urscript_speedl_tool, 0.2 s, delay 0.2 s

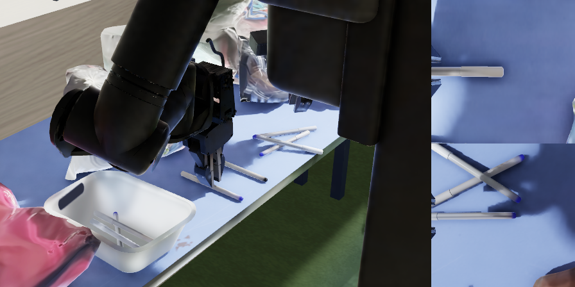R 173 644 1291, -12 98 13, -27 -16 95, 21. L -9 696 1087, 5 100 6, 62 -7 78, 16. Camera 724, 0 50 87, 100 0 0

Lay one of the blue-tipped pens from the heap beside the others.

speedl(in_tool([-0.001, 0.001, 0.000, 0.00, 0.00, 0.00]), a=5) # right
rq_move(201) # right
speedl(in_tool([-0.021, -0.004, -0.049, -0.14, 0.09, 0.01]), a=5) # left
rq_move(219) # left
